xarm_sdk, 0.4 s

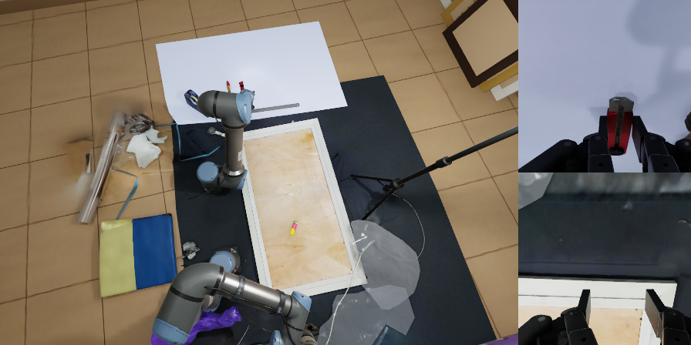R 299 -568 199, -1 9 -100, -100 -5 1, 50. L 291 796 28, 0 61 -79, -100 0 0, 24. Camera 197 -177 1435, 6 28 -96, 98 -20 0
right.set_servo_cartesian([299.2, -567.8, 199.2, 179.7, 4.9, -87.3])
right.set_gripper_position(486)
left.set_servo_cartesian([291.3, 795.7, 28.1, 179.9, 37.5, -89.9])
left.set_gripper_position(231)

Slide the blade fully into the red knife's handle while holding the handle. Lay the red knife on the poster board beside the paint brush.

right.set_servo_cartesian([299.2, -567.6, 199.2, 179.7, 4.9, -87.3])
right.set_gripper_position(484)
left.set_servo_cartesian([291.0, 796.8, 26.7, 179.9, 37.6, -89.9])
left.set_gripper_position(438)
